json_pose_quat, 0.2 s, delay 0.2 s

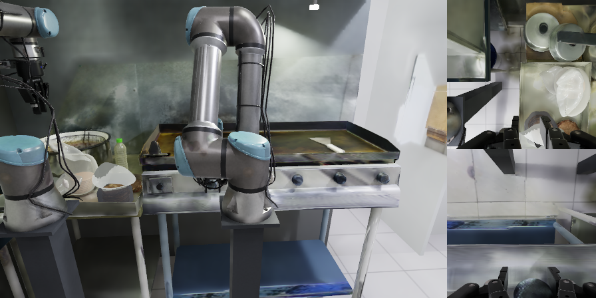R 297 -207 -80, 22 1 -98, 0 100 1, 51. L 278 399 269, 0 0 -100, 100 0 0, 29. Camera -678 -193 465, 94 -6 -35, -6 -100 0
{"right": {"position": [0.297, -0.207, -0.080], "rotation": [0.112, -0.001, 0.994, 0.003], "gripper": 0.051}, "left": {"position": [0.278, 0.399, 0.269], "rotation": [0.001, -0.706, -0.708, 0.000], "gripper": 0.029}}

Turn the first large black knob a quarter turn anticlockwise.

{"right": {"position": [0.298, -0.203, -0.080], "rotation": [0.112, 0.000, 0.994, 0.001]}, "left": {"rotation": [0.001, -0.707, -0.708, 0.001], "gripper": 0.030}}
